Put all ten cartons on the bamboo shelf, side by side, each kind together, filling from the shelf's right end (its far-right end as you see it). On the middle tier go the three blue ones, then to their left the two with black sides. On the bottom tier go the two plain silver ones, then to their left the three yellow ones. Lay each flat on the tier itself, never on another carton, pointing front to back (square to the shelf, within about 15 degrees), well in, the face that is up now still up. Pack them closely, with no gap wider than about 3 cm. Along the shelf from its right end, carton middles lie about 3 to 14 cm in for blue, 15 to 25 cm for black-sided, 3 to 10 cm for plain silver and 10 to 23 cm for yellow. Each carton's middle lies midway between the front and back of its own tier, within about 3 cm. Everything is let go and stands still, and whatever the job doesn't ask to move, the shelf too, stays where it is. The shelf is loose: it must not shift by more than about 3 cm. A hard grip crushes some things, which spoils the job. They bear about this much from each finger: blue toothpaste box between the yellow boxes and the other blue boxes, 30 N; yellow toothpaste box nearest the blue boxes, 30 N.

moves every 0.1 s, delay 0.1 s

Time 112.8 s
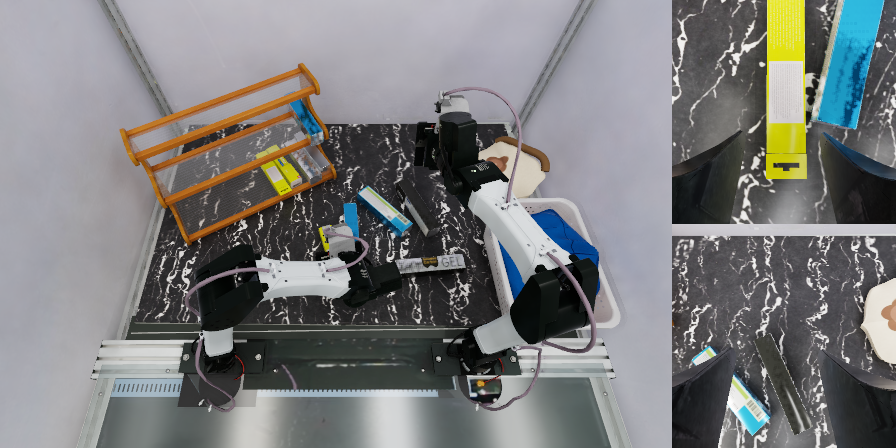C559 R554669405498544590600501502067 L495717349477559577596499529061

hold
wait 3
L497509502502501502500
L496519503502501503500
L495529503502501503500
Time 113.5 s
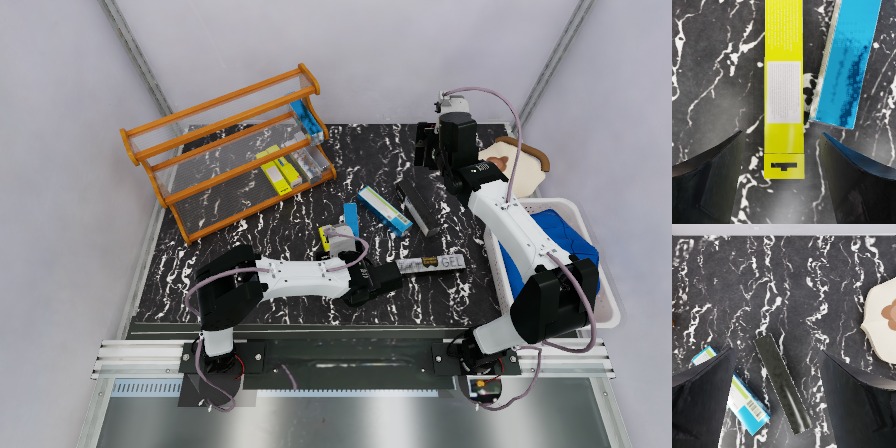C559 R554669405498544590600501502067 L495717350477559578596499529061

L495534502502501503500
L496532501501501503500
L497526502502501503500
L498520502
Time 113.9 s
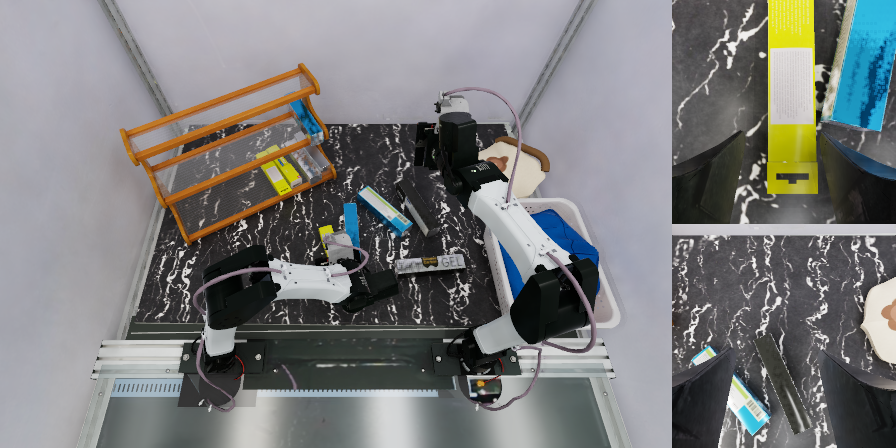C559 R554669405498544590600501502067 L494726349476558578596501529061

L496517501501501503500
L495512501501500503500
L495508501501500503500
L500504501500500501491
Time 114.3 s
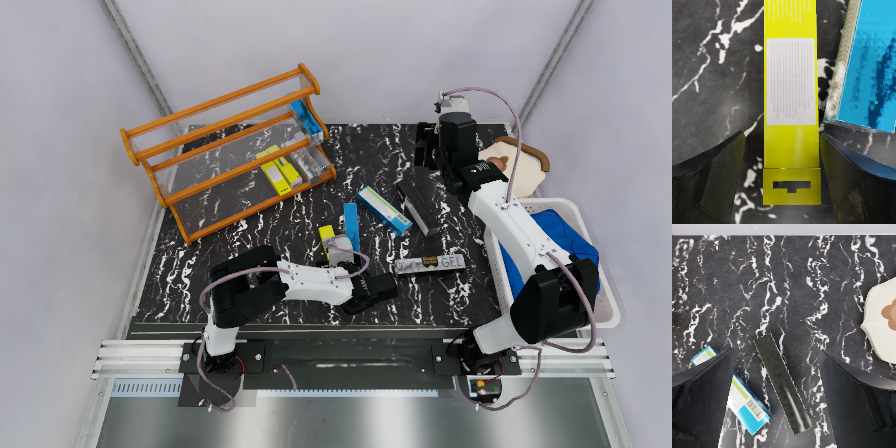C559 R554669405498544590600501502067 L494730350476558578596501529061

L504502500500500499491
L504502501500500499482
L504502500500500499482
L500486500501500501482
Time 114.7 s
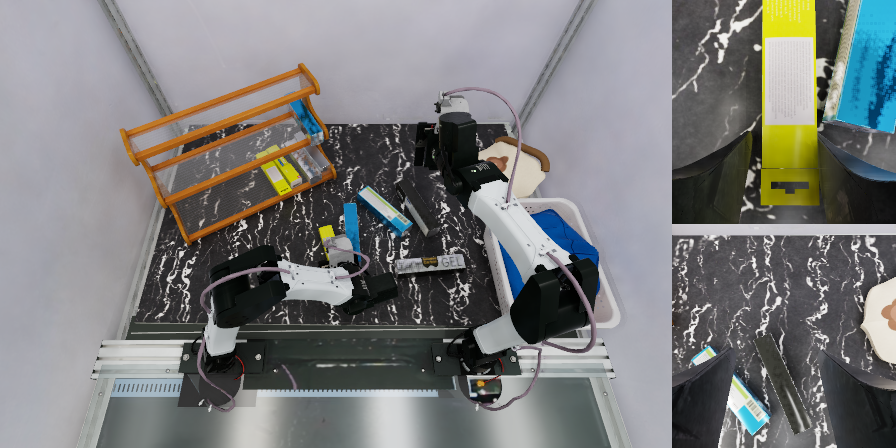C559 R554669405498544590600501502067 L494730350477558578596500529045

L495469500503500504482
L495456498502500504482
L496446498503500502491
L494444503504498499491
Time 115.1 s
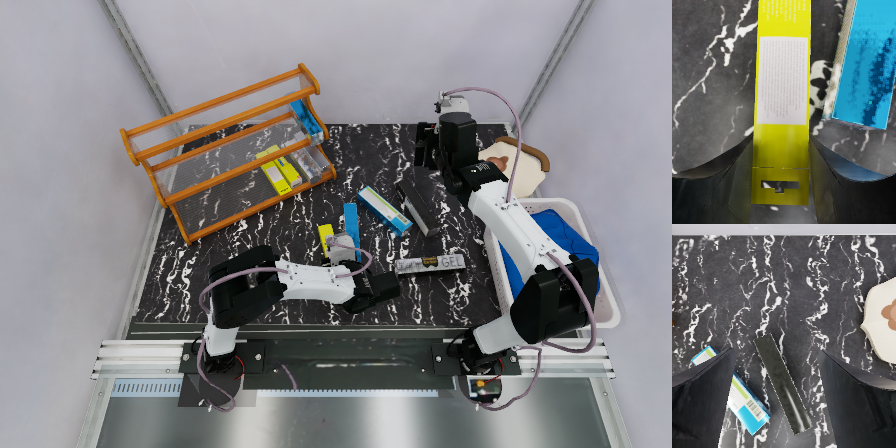C559 R554669405498544590600501502067 L494725349475558578596503528038

L489447508504497498491
L472468519504494499490
L457486528504492501490
L437496541503487502490
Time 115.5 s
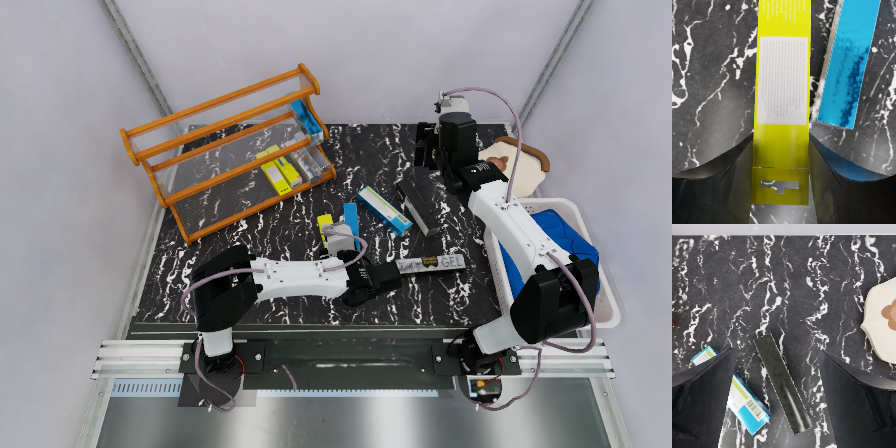C559 R554669405498544590600501502067 L493714350476558578595499530038

L427501548503485502490
L435496547503486500490
L444493542504488499490
L464493531504493499490
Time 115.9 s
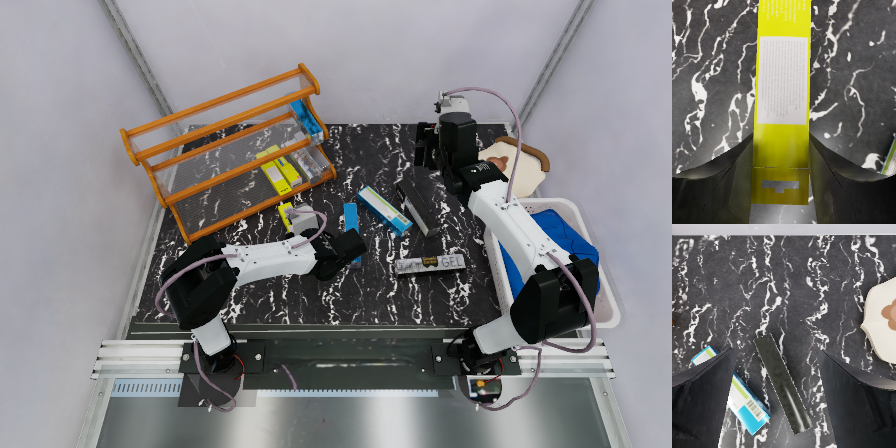C559 R554669405498544590600501502067 L470716363460558571588502547038

L476498523503496499490
L492501513
L501502506501501498490
L504501503
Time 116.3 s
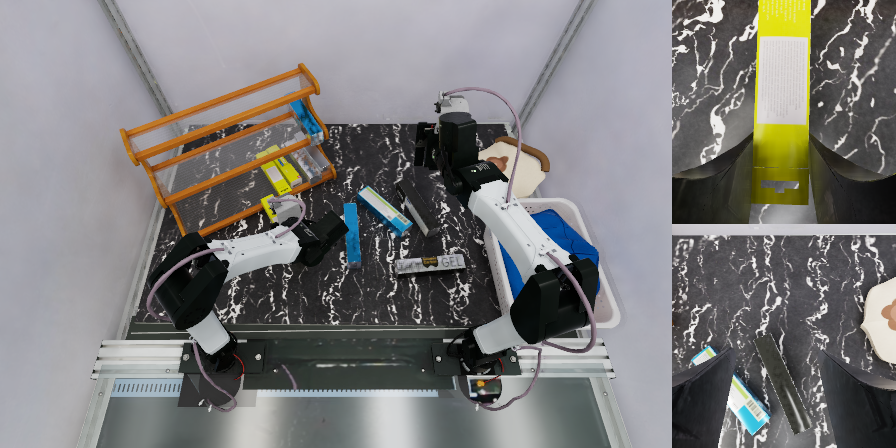C559 R554669405498544590600501502067 L462716369456557570585502552038

L503501501
L502501501
L502502500
L502502500
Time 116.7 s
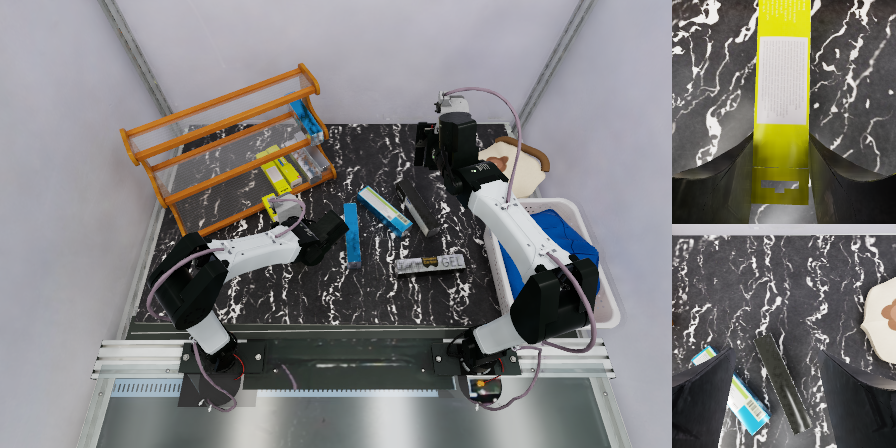C559 R554669405498544590600501502067 L463716370457557570585500552038

L501502500
L501502500
L501502500
L501502500
L501502500
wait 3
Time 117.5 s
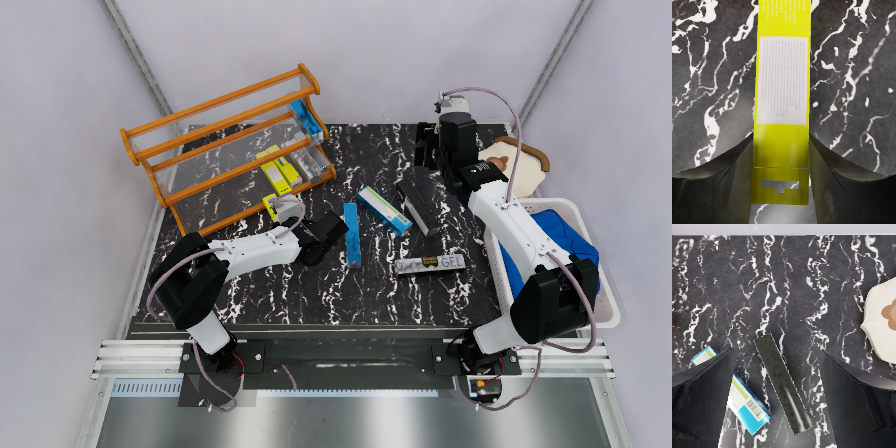C559 R554669405498544590600501502067 L463716370458557570586500551038

hold
hold
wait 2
L498495508
L497492516499499500490
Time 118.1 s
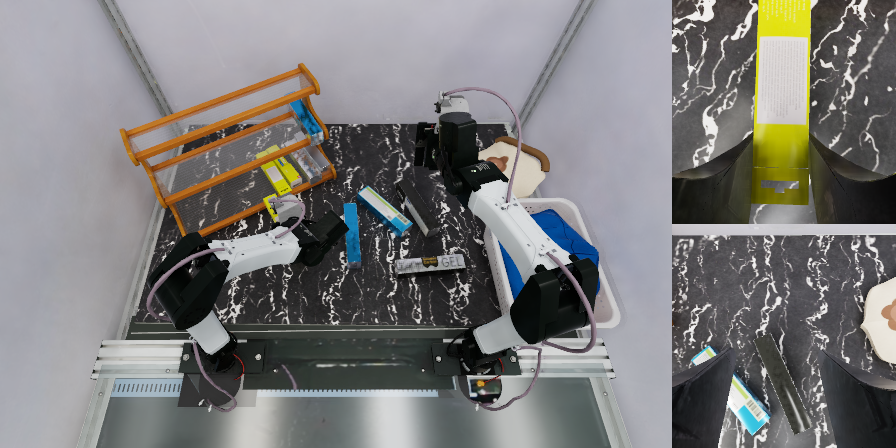C559 R554669405498544590600501502067 L463716370458557570586500551038

L491491536501500499490
L488491553504502497490
L484492568506503497490
L482494575507504497490
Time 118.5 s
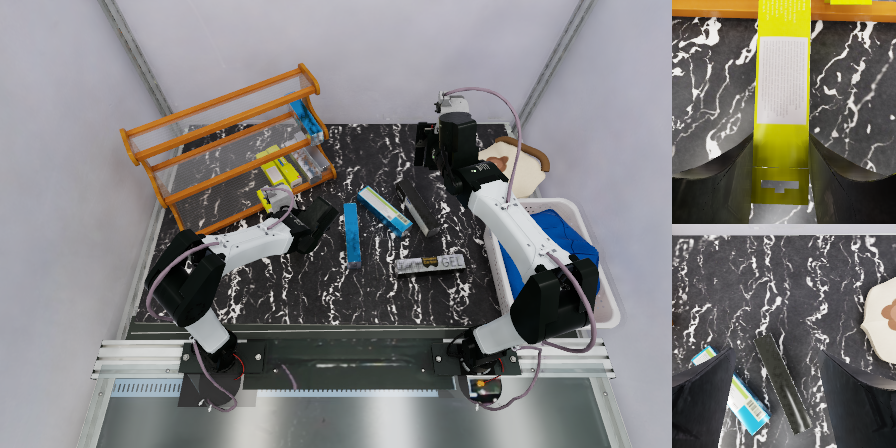C559 R554669405498544590600501502067 L457715378457558569585500553038

L480496576506505499490
L479496578505505499490
L482495574506505498490
L485496570506504497490
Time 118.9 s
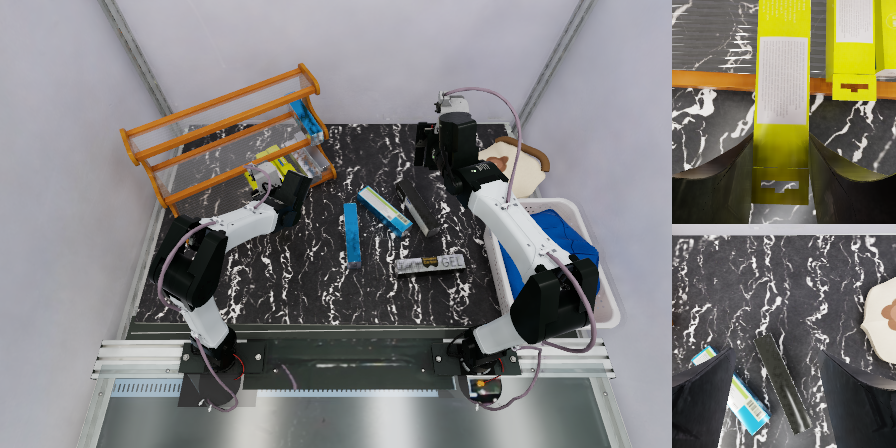C559 R554669405498544590600501502067 L446716397455557569584499555038

L494502556505504497490
L501507546504504497490
L507510533503503497490
L509510525503503497490
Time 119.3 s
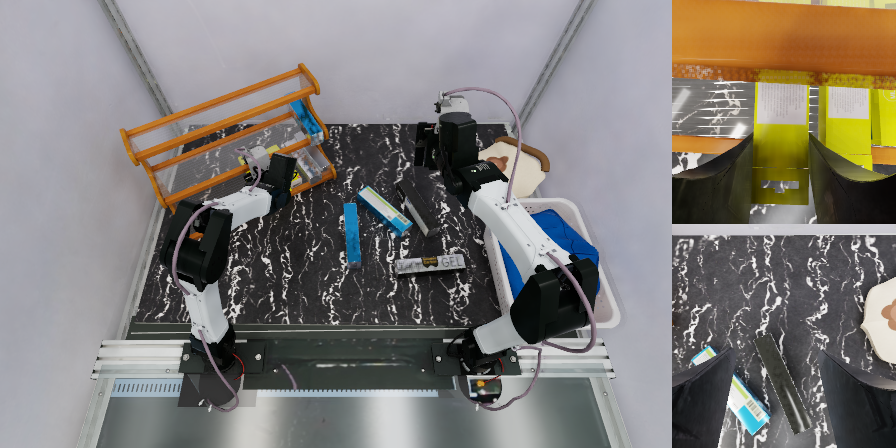C559 R554669405498544590600501502067 L441719411456557570584499554038

L508510516501502497490
L507511510499503497490
L505508506500501498490
L504507503500500499490
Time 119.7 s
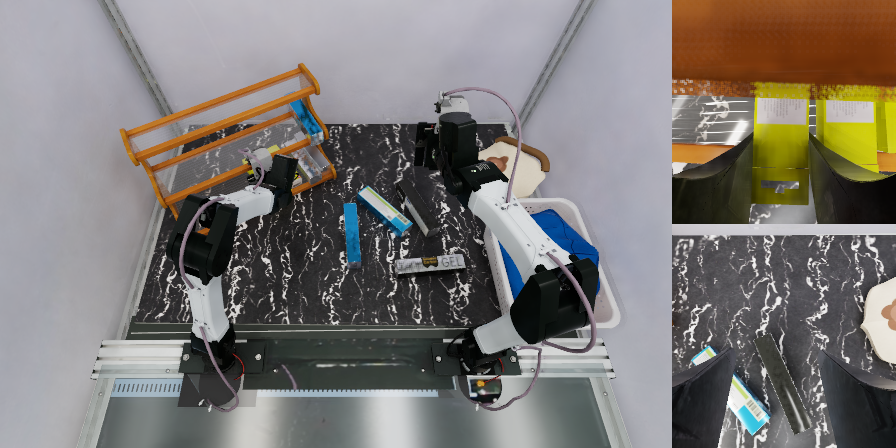C559 R554669405498544590600501502067 L441724412457559569585500553038

L503505503
L503505503
L503505503
L503505503
L503505503
L503505503
L503505502
L503504502
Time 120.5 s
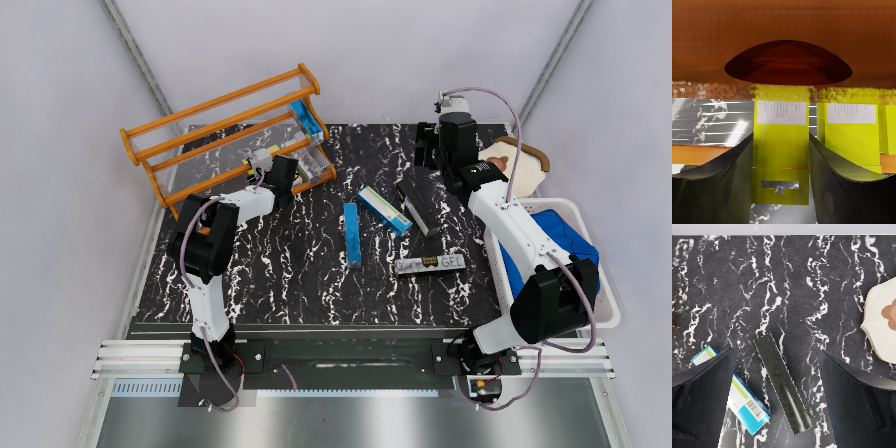C559 R554669405498544590600501502067 L441724412457558569585500553038

L502503501
L501503501
L502503501
L502503501
L502503501
L502503501
L502503501
L502503501
L501503501
L501503501
L501503501
L502503500
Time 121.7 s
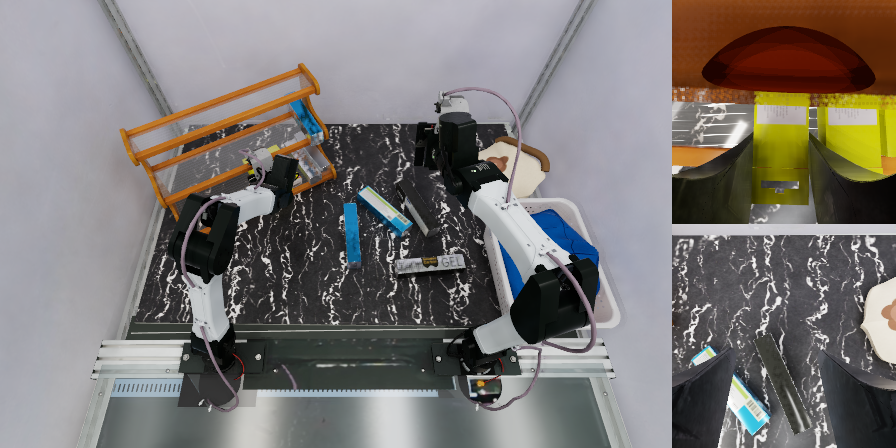C559 R554669405498544590600501502067 L442724412457558569585500553038

L502503500
L502503500499500499514
L502503500499500499507
L502503500499500499505
